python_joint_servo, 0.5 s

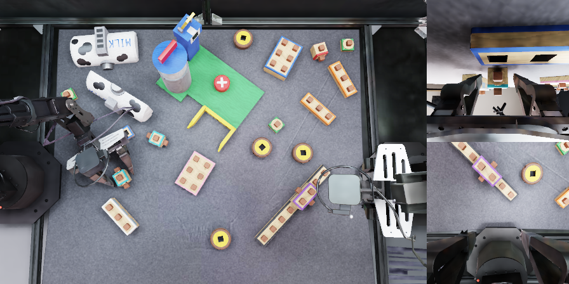R joints 6 -40 39 -1 88 6, -10 -307 200, 0 2 -100, 100 1 0, 53. L joints 44 9 58 -62 60 154, 12 223 17, -67 -41 -62, 52 -85 0, 53. Camera 2 -9 844, 12 0 -99, 0 -100 0
right.servo_j([0.110, -0.702, 0.675, -0.026, 1.529, 0.099])
right.gripper.move(0.053)
left.servo_j([0.767, 0.155, 1.006, -1.081, 1.047, 2.690])
left.gripper.move(0.053)

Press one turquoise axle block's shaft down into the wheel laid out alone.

right.servo_j([0.102, -0.684, 0.676, -0.026, 1.527, 0.099])
right.gripper.move(0.054)
left.servo_j([0.769, 0.152, 1.016, -1.081, 1.053, 2.694])
left.gripper.move(0.000)
